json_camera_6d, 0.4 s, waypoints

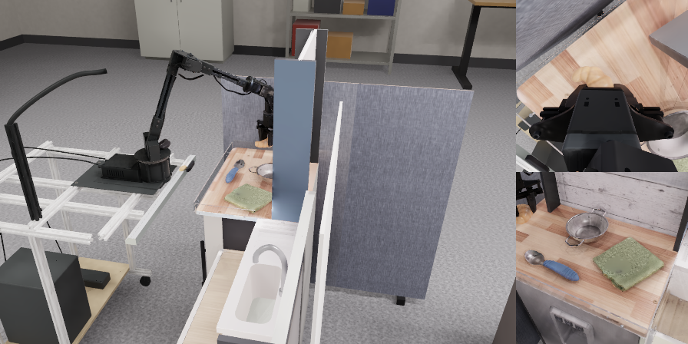R 30 -99 1437, -3 88 47, 67 36 -64, 30. Camera 660, 0 -88 -48
{"arm": {"position": [0.030, -0.099, 1.437], "rotation": [0.738, -0.299, 0.604, 0.674, 0.361, -0.645], "gripper": 0.030}}

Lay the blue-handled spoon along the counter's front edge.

{"arm": {"position": [0.002, -0.035, 1.297], "rotation": [0.747, -0.305, 0.591, 0.665, 0.366, -0.651], "gripper": 0.000}}
